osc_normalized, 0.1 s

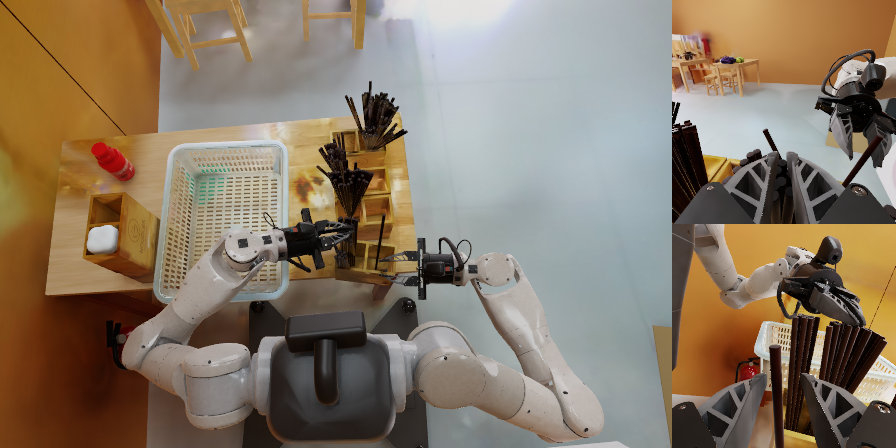R 225 -149 246, 12 98 -14, 97 -9 23, 31. L 315 -61 296, 17 -95 -24, -98 -17 0, 7. Camera 6 -20 1210, 34 -2 -94, -9 -100 -1

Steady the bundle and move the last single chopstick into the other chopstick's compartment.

[-0.004, -0.030, 0.000, 0.000, 0.000, 0.000, 0.22, 0.000, 0.006, 0.022, 0.002, 0.003, 0.000, 0.82]
